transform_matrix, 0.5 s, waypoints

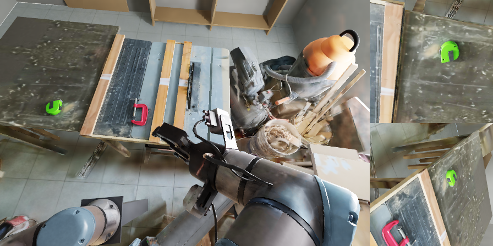R 190 21 366, 52 61 -60, 36 48 80, 88. L 375 528 438, 50 0 -86, -1 100 -1, 87. Camera 74 4 751, 39 -8 -92, -8 -100 5
right matrix: -0.775 0.360 0.520 0.190 0.631 0.478 0.611 0.021 -0.028 0.802 -0.597 0.366; gripper: 0.088
left matrix: -0.863 -0.009 0.504 0.375 -0.012 1.000 -0.003 0.528 -0.504 -0.009 -0.863 0.438; gripper: 0.087

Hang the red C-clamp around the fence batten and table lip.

right matrix: -0.529 0.398 0.750 0.185 0.741 -0.213 0.636 0.147 0.413 0.892 -0.182 0.317
